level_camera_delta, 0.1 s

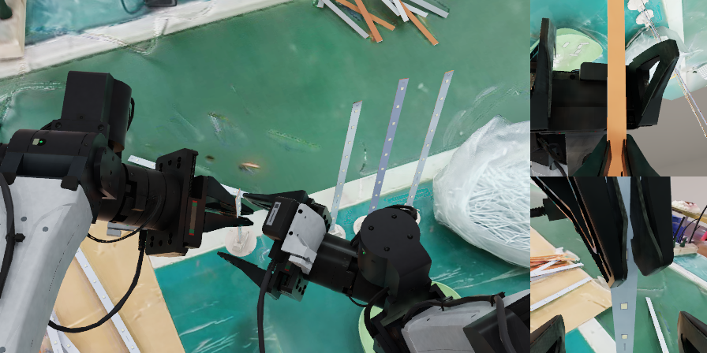R -46 686 363, -90 7 42, 39 -28 88, 70. L -46 627 347, 79 60 13, 9 -32 94, 9. Camera 848, -2 84 53, 100 3 0

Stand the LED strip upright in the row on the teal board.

R500500499500500500497 L500502499499500500491
